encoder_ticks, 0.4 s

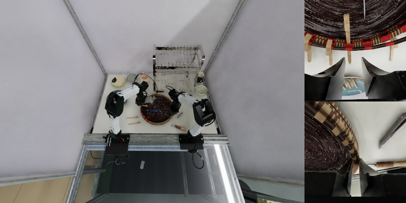R joints 26 97 59 -52 0 52, 218 -170 46, -1 0 -100, -44 -90 0, 14. L joints -31 114 87 -64 8 71, 311 135 72, -8 -11 -99, -98 20 6, 34. Camera -190 -4 979, 50 2 -87, 1 -100 -2
2338,3151,2714,1453,2045,2640,14,1697,3344,3038,1315,2135,2850,34

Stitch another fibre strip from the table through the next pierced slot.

2337,3157,2712,1440,2060,2650,0,1701,3336,2992,1371,2101,2860,34
